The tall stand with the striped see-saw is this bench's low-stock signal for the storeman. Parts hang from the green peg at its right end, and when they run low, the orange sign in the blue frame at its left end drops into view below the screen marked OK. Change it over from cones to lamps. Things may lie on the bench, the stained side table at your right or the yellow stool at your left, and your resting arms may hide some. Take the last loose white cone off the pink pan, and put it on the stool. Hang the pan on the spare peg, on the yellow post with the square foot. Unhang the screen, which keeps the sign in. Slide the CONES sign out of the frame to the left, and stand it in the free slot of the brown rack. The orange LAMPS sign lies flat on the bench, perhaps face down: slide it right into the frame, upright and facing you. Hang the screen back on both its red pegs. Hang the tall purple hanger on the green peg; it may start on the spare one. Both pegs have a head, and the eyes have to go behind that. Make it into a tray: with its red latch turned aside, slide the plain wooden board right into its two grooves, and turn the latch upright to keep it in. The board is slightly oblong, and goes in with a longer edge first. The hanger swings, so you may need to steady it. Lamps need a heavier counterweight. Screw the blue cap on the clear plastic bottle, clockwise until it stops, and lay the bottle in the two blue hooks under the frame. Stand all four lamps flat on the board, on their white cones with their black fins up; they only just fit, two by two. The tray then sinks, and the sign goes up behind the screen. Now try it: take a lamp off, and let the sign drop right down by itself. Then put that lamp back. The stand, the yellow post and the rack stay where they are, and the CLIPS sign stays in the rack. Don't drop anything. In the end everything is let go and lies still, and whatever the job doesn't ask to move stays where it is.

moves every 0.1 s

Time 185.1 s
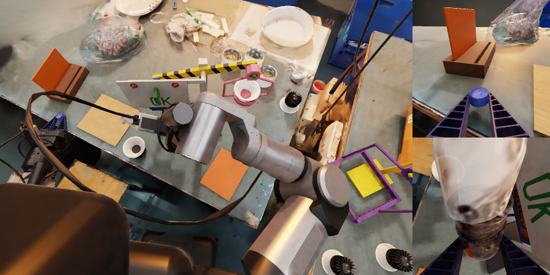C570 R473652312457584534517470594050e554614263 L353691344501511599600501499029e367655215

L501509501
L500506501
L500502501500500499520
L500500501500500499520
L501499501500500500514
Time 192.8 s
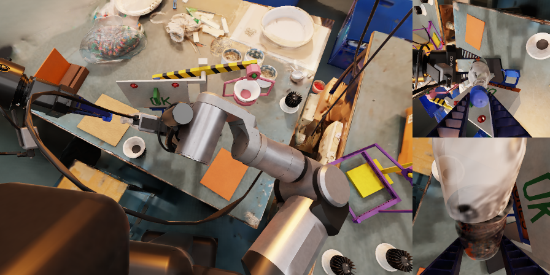C570 R473652312457584534517470594050e554614263 L441617305567574496428566522029e348595270

hold
hold
L502502501
L504505501
L504506501
L504506500
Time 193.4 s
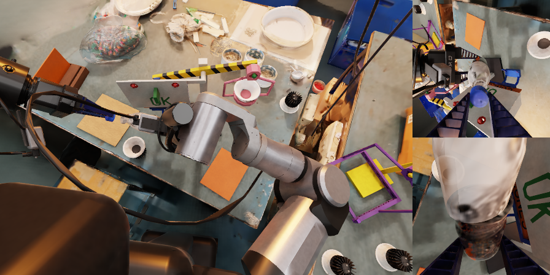C570 R473652312457584534517470594050e554614263 L443619306567574497428566523029e348596270

L504507501e498496498
L503507500e498495498
L503506500
L505505500
L505505500
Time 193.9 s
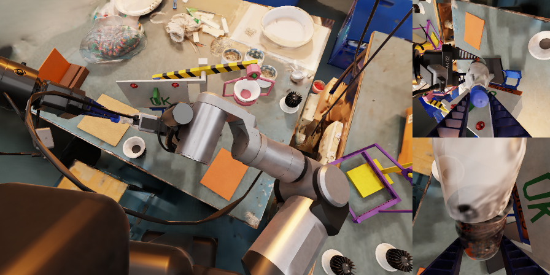C570 R473652312457584534517470594050e554614263 L445622307567574497428566522029e348595270

L504504500
L504504500
L504505500e499495499
L505505500e499494498
L504505500
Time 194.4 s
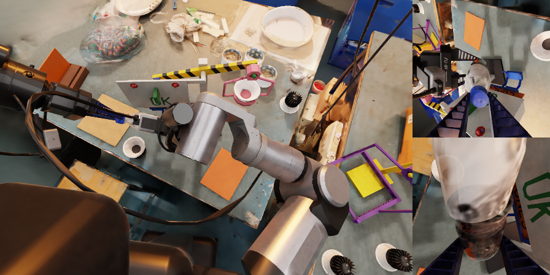C570 R473652313457584534517470594050e554614263 L447624307567574496428566522029e349595271

L504504500
L502503500
hold
L500500500
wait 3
L500500500506506501490
L500500500511512502490
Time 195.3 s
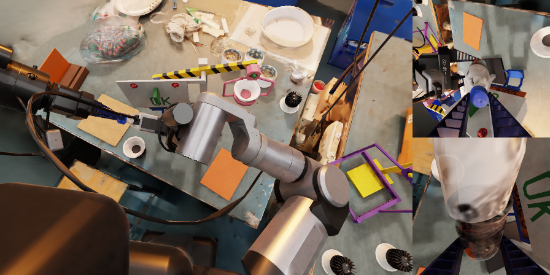C570 R473653313458584534517470594050e554614263 L447625307566575497429564531029e349595271

L499500500513514502490
L499499500513513502490
L499499500513513502490
L500500500513514502490
L500500500513514502490
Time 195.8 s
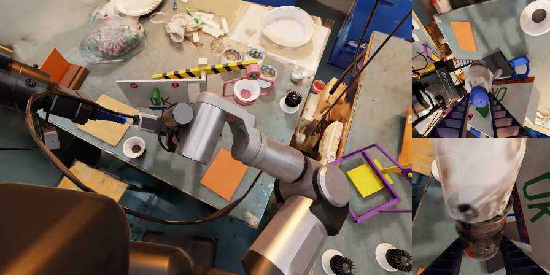C570 R473652313457584534517470594050e554614263 L447625307563578499439550561029e351596273

L500500500513514502490
L500500500514514502490
L500499500514514502490
L499499500513513502490
L500499500513513502490
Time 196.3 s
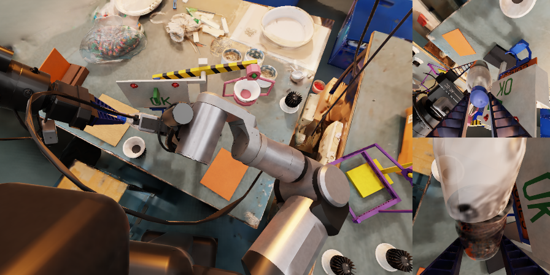C570 R473652313457584534517470594050e554614263 L447625307560580503456530585029e351597274

L500500500513514502490
L500500500513514502490
L500500500513514502490
L501501501514514502490
L502501501514513502490
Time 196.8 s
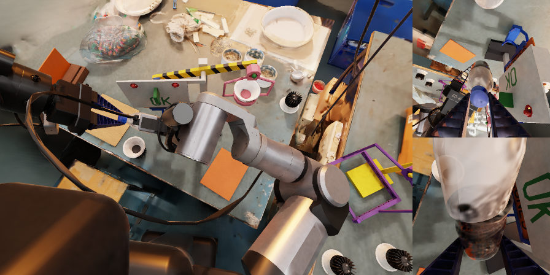C570 R473652312457584534517470594050e554614263 L447625308558581507480506598029e352598274

L502501501513513502490
L502502501513514502490
L502501501513514502490
L501500501513513502490
L500499500513513502490
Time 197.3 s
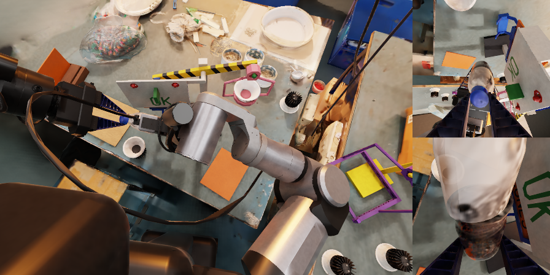C570 R473652313457584534517470594050e554614263 L448626308557581512505482598029e353599275

L500499500514514502490
L500499500514514502490
L501500500513514501490
L501500500513514501490
L501499500513513502490
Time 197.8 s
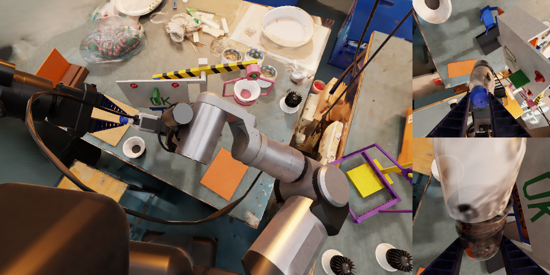C570 R473652313457584534517470594050e554614263 L448625308559579517531459586029e352601274

L500499500513513502490
L500499500513514502490
L500499500513514502490
L500500500513513502490
L501501500513513502490
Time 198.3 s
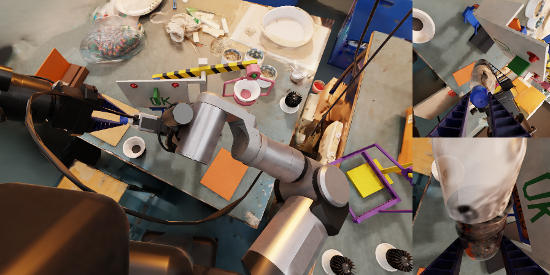C570 R473652312457584534517470594050e554614263 L448625308560577521552442563029e351602273

L501501500513514502490e501510500
L500500500513514502490e501510499
L499500500513513502490
L499500500513513502490
L499501499513514502490
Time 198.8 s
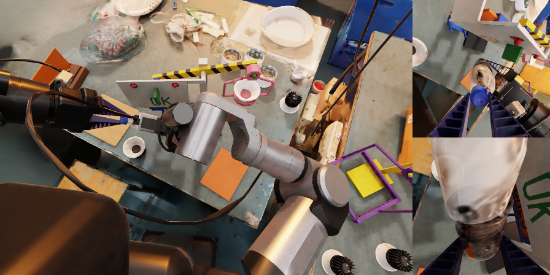C570 R473652313457584534517470594050e554614263 L448625308564574523566432533029e351606272

L500501499514514502490
L500500500500500500490
L500500500500500500490
L500500500503503501490
hold
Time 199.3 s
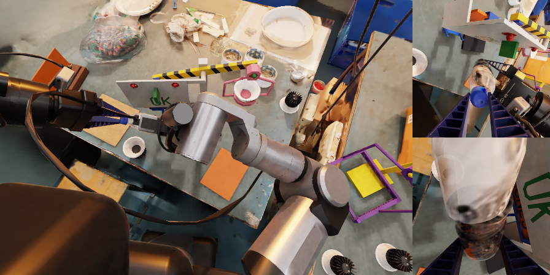C570 R473652312457584534517470594049e554614263 L448625309565572524569431523029e351607272

hold
hold
L500500500500500500518
L500500500500500500518
L499500500500500500513
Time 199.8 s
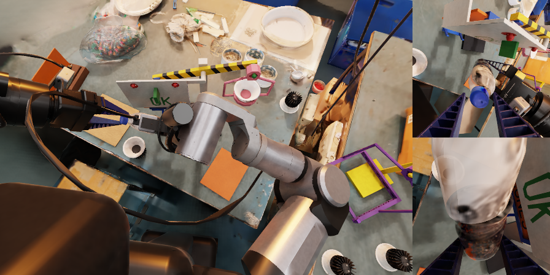C570 R473652312457584534517470594049e554614263 L448625308565572524569431523044e351606272

hold
hold
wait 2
L487488497499499500500
L474476495497498499500
L470492514483487495500
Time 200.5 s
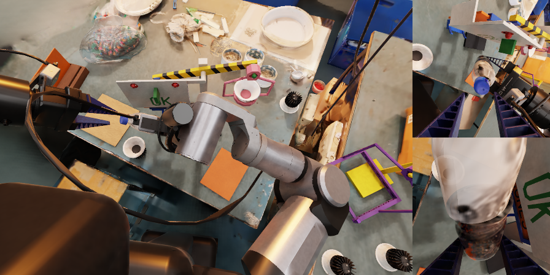C570 R473652312457584534517470594049e555614262 L442620308565573522567432529045e348605269

L472515531468478492500
R509486487493516510490 L474528538462474489500
R518473474486532520490 L477530540462473488500
R524472477484539521490 L484532539463474487483
R522478484483539519490 L490533537464475485483
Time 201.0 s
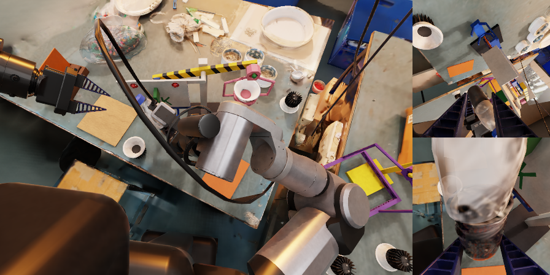C570 R479643304452579539562499579049e562613255 L431633326574567506528462588034e350611270

R519482490483540518490 L498533535465476484490
R518485493483540518490 L502535534465477483500
R515489495483540517490 L503523523477485488500
R514492496482540516490 L501512512488493495500
R509504502483540517490 L501502505496497498500
